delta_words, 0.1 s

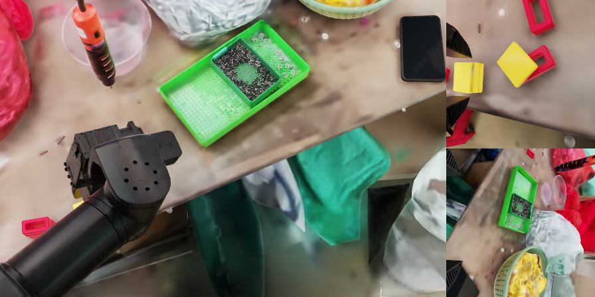R 361 752 346, -68 58 45, 57 1 82, 94. L -236 954 233, -34 93 -15, 42 0 -91, 49. Camera 986, 0 94 34, 100 0 0

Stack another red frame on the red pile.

L up 4 tipaway 0 open 1
